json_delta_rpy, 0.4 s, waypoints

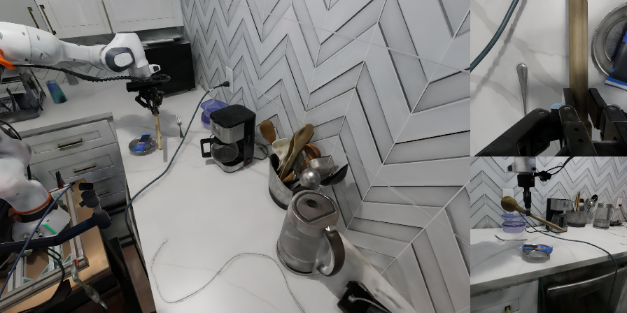R 568 112 180, 7 -10 -99, -93 36 -10, 16. Camera 332 -927 745, 42 63 -65, 83 -56 0

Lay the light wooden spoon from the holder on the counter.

{"arm": {"position": {"x": 29.9, "y": 101.7, "z": -92.6}, "rotation": {"roll": -16.6, "pitch": 2.1, "yaw": 11.4}, "grip": 0.00}}
